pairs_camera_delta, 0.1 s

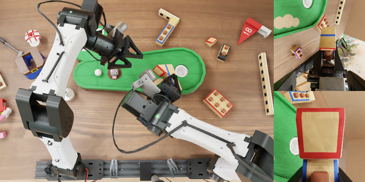R 114 -39 777, 38 -69 61, 48 -42 -77, 31. L -9 -97 735, 81 34 48, 58 -35 -74, 61. Camera 907, -1 -28 -96

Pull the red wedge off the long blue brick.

R: position x=+7 y=-7 z=-11 rotation rx=+3.5 ry=+0.7 rz=+1.8 grip=-12 | L: position x=+28 y=-9 z=+1 rotation rx=-1.5 ry=+6.5 rz=+2.4 grip=-1
